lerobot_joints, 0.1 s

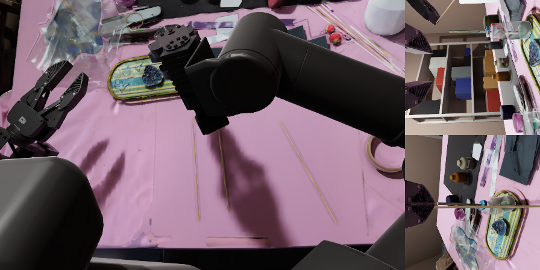R joints -46 -36 58 -121 81 -39 61, 440 53 258, 60 43 -67, -48 87 13, 2. L joints 5 81 -53 -107 -136 47 -10, 386 254 231, 83 -55 -11, 55 83 5, 43. Camera 113 -213 894, 21 27 -94, 6 -96 -26
{"right_j1.pos": -46.4, "right_j2.pos": -35.8, "right_j3.pos": 58.5, "right_j4.pos": -121.4, "right_j5.pos": 80.7, "right_j6.pos": -39.3, "right_j7.pos": 60.7, "right_grip.pos": 1, "left_j1.pos": 5.3, "left_j2.pos": 80.7, "left_j3.pos": -53.0, "left_j4.pos": -106.5, "left_j5.pos": -135.6, "left_j6.pos": 47.4, "left_j7.pos": -10.0, "left_grip.pos": 40}

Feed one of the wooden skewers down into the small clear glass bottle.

{"right_j1.pos": -46.6, "right_j2.pos": -36.1, "right_j3.pos": 58.6, "right_j4.pos": -122.9, "right_j5.pos": 89.5, "right_j6.pos": -38.4, "right_j7.pos": 52.9, "right_grip.pos": 0, "left_j1.pos": 5.6, "left_j2.pos": 80.7, "left_j3.pos": -53.1, "left_j4.pos": -106.5, "left_j5.pos": -135.5, "left_j6.pos": 47.5, "left_j7.pos": -9.9, "left_grip.pos": 40}
